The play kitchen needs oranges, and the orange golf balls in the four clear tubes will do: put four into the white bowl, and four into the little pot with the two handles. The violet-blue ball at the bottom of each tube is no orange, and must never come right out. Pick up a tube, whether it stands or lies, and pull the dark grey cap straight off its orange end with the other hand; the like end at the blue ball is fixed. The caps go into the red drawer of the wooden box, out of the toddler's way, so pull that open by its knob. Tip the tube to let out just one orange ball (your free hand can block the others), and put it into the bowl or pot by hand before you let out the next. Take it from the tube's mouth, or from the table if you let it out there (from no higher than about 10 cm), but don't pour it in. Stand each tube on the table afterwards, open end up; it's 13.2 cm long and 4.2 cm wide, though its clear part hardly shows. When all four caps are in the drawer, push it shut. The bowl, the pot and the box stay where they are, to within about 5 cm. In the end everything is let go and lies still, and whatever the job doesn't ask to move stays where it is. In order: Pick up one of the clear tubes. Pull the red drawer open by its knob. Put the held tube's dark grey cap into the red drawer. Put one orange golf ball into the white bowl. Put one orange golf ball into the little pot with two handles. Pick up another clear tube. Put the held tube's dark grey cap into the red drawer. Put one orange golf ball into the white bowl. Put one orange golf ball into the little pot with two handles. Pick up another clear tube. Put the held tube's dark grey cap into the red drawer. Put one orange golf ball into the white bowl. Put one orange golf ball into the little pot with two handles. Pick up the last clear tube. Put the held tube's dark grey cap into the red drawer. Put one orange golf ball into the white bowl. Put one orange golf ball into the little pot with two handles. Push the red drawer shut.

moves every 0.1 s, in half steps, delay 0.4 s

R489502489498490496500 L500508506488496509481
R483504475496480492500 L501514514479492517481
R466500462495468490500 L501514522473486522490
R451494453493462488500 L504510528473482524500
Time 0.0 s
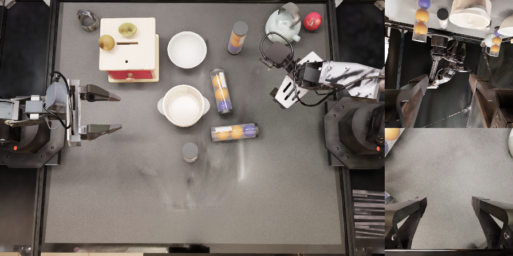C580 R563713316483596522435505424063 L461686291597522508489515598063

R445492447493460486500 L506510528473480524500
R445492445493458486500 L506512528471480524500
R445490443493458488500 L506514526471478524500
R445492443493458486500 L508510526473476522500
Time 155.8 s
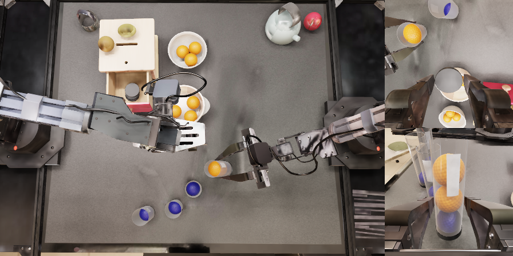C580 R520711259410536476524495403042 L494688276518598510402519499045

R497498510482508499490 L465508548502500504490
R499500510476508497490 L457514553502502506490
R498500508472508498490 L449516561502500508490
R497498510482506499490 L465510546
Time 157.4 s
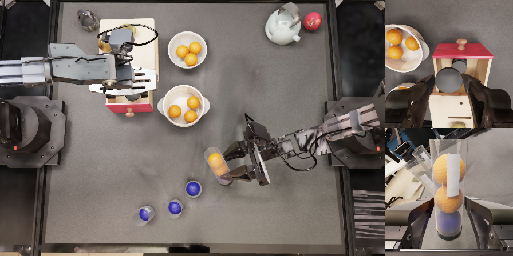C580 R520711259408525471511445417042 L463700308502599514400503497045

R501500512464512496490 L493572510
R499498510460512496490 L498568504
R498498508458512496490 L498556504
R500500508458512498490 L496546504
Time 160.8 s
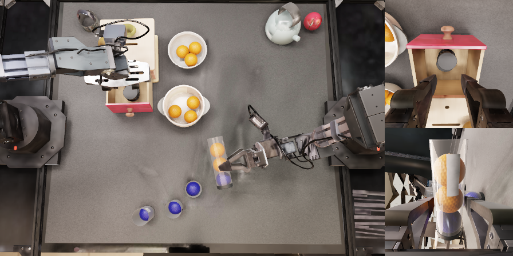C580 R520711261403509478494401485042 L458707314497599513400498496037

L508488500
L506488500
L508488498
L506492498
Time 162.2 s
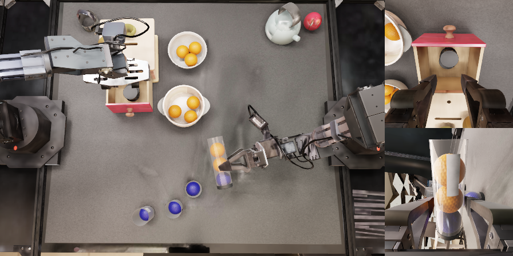C580 R520711261403509478494401485042 L459704314500599514400500497037

L578512471485492487500
L580514471485492487500
L580516471485492487500
L557512479489494491500
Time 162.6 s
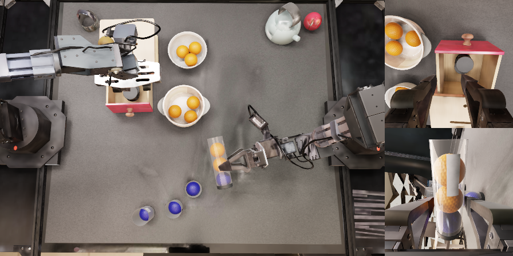C580 R520711261403509478494401485042 L470703310506599508400507496037

L555516481489494491500
L565520476487494491500
L576522469485492489500
L555514479489494491500
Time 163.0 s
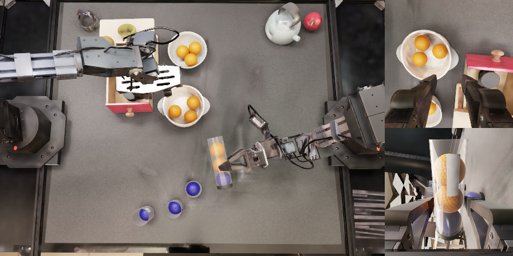C580 R520711261403509478494401485042 L482705306513599501401513493037

L555514477487494491500
L562518472485494491500
L574522466483494489500
L552516473490496493500
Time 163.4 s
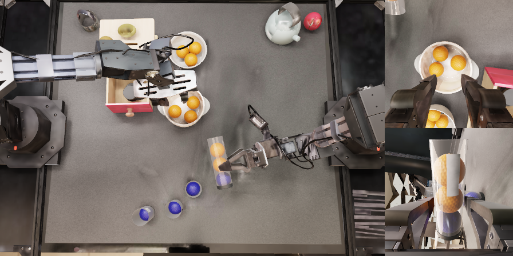C580 R520711261403509478494401485042 L493708302519598495402518489037

L552512469490500493500
L560512462487500491500
L566514456485500491500
L553508449490502493500
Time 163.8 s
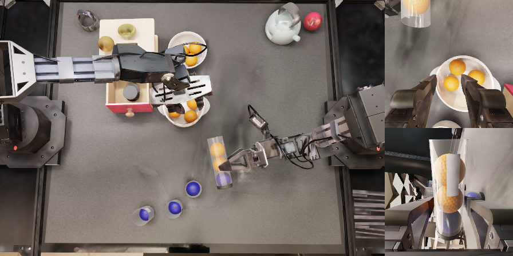C580 R520711261403509478494401485042 L504711297524596488404522485037

L539498448492504494500
L525490450496502496500
L513490455
R500488498484502495490 L504492474
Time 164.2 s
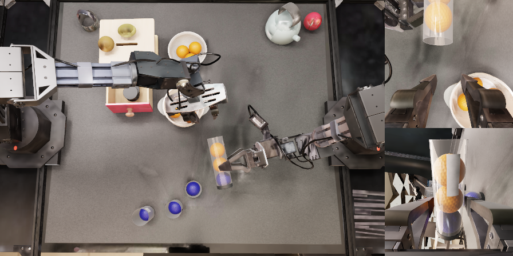C580 R520711261403509478494401485042 L513713291528594482405525483037

R500480496467502492490 L503494488
R500474496457502488490
R500472498457502488490 L502496502
R500474500457502488490
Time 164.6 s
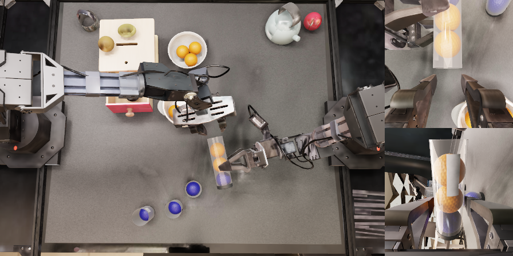C580 R520710261403509478493401488042 L517713282529593479405526486037

R500474502457502488490
R502486502473502490490
R502498502490502495490
R502504502
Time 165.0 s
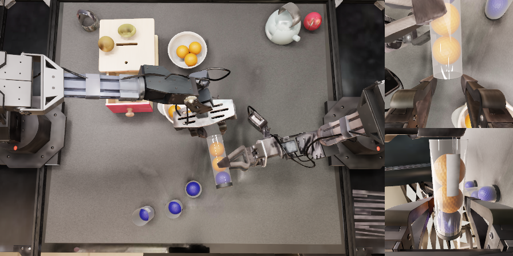C580 R519704261403508478488402516042 L517712282529593479405526486037

R504506500
R504506498
R504506498
R502504496
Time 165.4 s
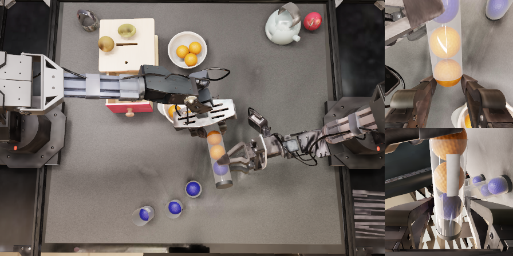C580 R519702262403509478485405527042 L517712282529593479405526485037

hold
L500500498500500500464
R502504498 L500500498500500500464
R502504498 L500500498500500500467
L500500498500500500467
